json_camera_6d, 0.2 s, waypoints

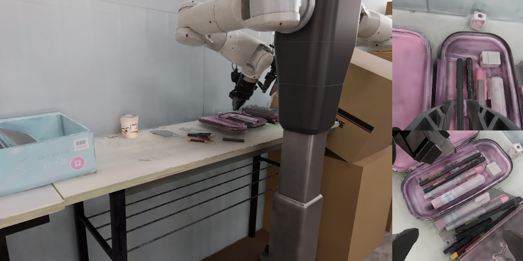R 318 -169 1302, -47 87 17, -14 -26 96, 82. L 174 -95 1280, -20 70 69, 77 -32 55, 15. Camera 315, 1 -97 -26
{"right": {"position": [0.318, -0.169, 1.302], "rotation": [-0.872, -0.423, -0.245, -0.142, -0.260, 0.955], "gripper": 0.082}, "left": {"position": [0.174, -0.095, 1.280], "rotation": [-0.601, -0.643, 0.474, 0.773, -0.317, 0.550], "gripper": 0.015}}

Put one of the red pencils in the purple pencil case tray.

{"right": {"position": [0.318, -0.169, 1.302], "rotation": [-0.872, -0.423, -0.246, -0.143, -0.261, 0.955], "gripper": 0.082}, "left": {"position": [0.157, -0.088, 1.256], "rotation": [-0.644, -0.611, 0.460, 0.732, -0.316, 0.604], "gripper": 0.015}}
